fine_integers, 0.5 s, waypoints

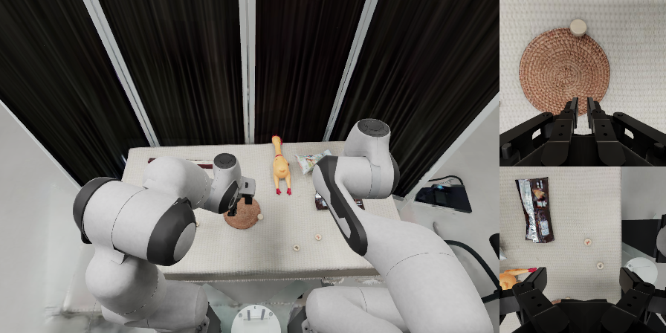R 331 -253 309, 0 -2 -100, -100 1 0, 85. L 386 94 85, -1 -3 -100, -100 2 0, 12. Camera -120 8 1130, 56 3 -83, 4 -100 -1
33110,-25331,30934,22078,-22204,176,8488,38571,9433,8506,21856,-22199,297,1227

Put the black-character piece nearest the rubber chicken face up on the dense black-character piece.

33110,-25331,30934,22078,-22204,176,8487,39152,1085,6956,16514,-20155,4881,4544
